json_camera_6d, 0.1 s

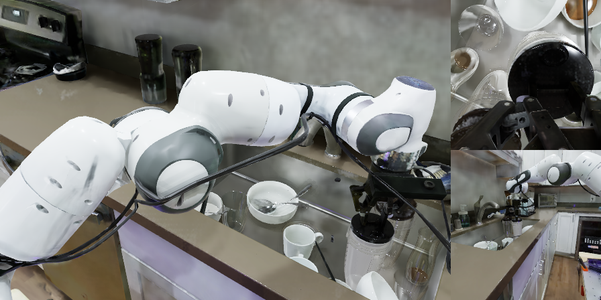R 346 164 857, -1 84 54, -100 -5 6, 39. Camera 623, 0 -85 -53
{"arm": {"position": [0.346, 0.164, 0.857], "rotation": [-0.073, 0.539, -0.839, -0.997, -0.048, 0.056], "gripper": 0.039}}

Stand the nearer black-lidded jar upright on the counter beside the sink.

{"arm": {"position": [0.339, 0.168, 0.856], "rotation": [-0.073, 0.526, -0.847, -0.997, -0.059, 0.049], "gripper": 0.000}}
